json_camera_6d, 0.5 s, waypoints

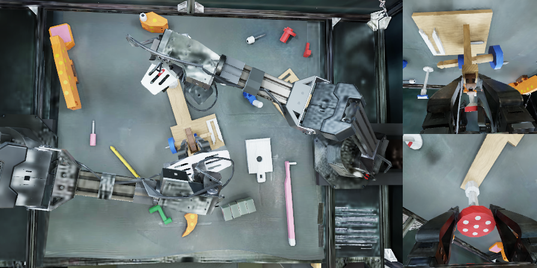R -79 -153 728, -7 4 100, -68 72 -8, 48. L -25 21 732, -18 -44 88, -96 29 -5, 22. Camera 846, 6 -5 -100
{"right": {"position": [-0.079, -0.153, 0.728], "rotation": [0.726, 0.688, 0.021, -0.684, 0.725, -0.081], "gripper": 0.048}, "left": {"position": [-0.025, 0.021, 0.732], "rotation": [0.229, 0.851, 0.473, -0.956, 0.287, -0.054], "gripper": 0.022}}

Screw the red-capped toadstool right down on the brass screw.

{"right": {"position": [-0.079, -0.151, 0.731], "rotation": [-0.154, 0.987, -0.055, -0.985, -0.158, -0.068], "gripper": 0.044}, "left": {"position": [-0.027, 0.019, 0.739], "rotation": [0.226, 0.853, 0.471, -0.953, 0.294, -0.075], "gripper": 0.000}}
